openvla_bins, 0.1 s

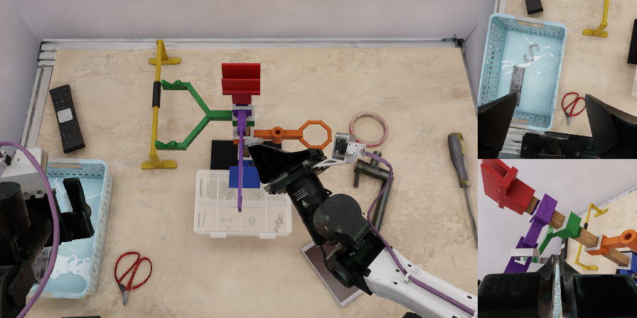R 36 -20 766, -44 -85 27, 52 0 85, 3. L -310 90 758, -9 -41 91, 99 -12 4, 88. Camera 983, -2 -40 -92

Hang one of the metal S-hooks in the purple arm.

125 128 129 128 129 129 0 128 128 128 128 128 128 253
